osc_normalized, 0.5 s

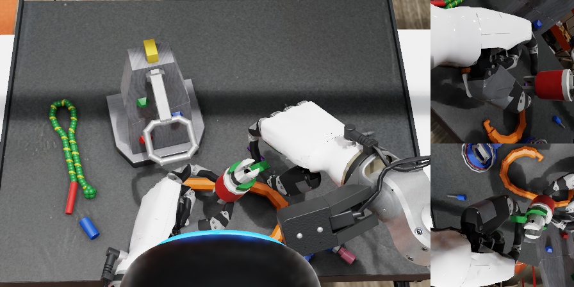R 292 -63 156, -1 41 -91, 88 44 19, 10, tips 5 88 179, -5 116 177, -14 82 116, -32 84 115, -51 89 116. L 277 -20 111, 42 -88 -22, -91 -41 -10, 28, tips -3 -77 183, -12 -122 179, -21 -81 116, -38 -83 114, -56 -87 113. Camera 2 17 861, 42 -3 -91, -1 -100 3

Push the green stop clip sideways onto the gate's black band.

[-0.004, 0.004, -0.002, -0.007, -0.004, 0.000, 0.42, 0.000, -0.030, 0.011, 0.000, 0.032, 0.012, 0.000, 0.000, 0.000, 0.000, 0.000, 0.000, 0.000, 0.000, 0.000, 0.000, -0.001, 0.000, -0.003, 0.001, -0.002, 1.00, 0.000, 0.000, 0.000, 0.000, 0.000, 0.000, 0.000, 0.000, 0.000, 0.000, 0.000, 0.000, 0.000, 0.000, 0.000]
